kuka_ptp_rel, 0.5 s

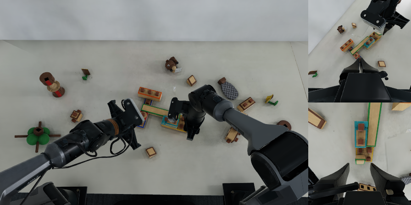R joints 31 103 -62 2 54 -45, 269 -132 77, -1 -1 -100, 96 -27 -1, 55. L joints -43 76 -40 -2 18 22, 249 67 166, 47 -43 -77, -83 -52 -22, 0. Camera 2 2 849, 42 1 -91, 1 -100 0

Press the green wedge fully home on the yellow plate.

R: PTP_REL {A1 0.16, A2 1.88, A3 1.84, A4 0.12, A5 -3.74, A6 -0.02}
R: GRIP(55.9)
